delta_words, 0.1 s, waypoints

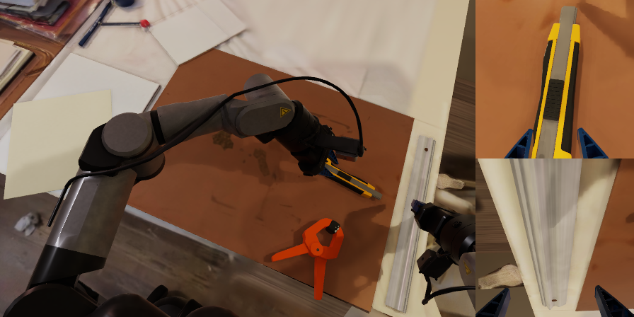R 451 670 174, 21 83 52, -92 -2 39, 63. L 247 694 280, 67 72 -19, -37 10 -92, 31. Camera 744, 2 92 40, 100 -2 0

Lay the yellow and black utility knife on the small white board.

R right 0 tipaway 0 open 1 L right 1 up 1 near 1 tipaway 0 open 3
